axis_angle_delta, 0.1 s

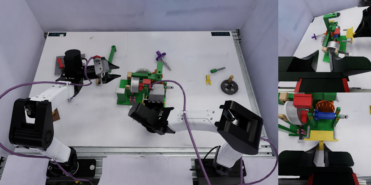R 252 -38 90, 84 -5 -54, -7 -100 -1, 12. L 371 114 193, 27 -95 -17, -92 -20 -32, 34. Camera -155 3 955, 48 2 -88, 0 -100 -2

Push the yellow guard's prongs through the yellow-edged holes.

right position: 0.7 -0.5 0.7; rotation: -0.40 -0.72 -0.57 2.5; gripper: 0.0
left position: 0.0 0.0 0.0; rotation: -0.39 0.58 -0.72 0.1; gripper: 3.5
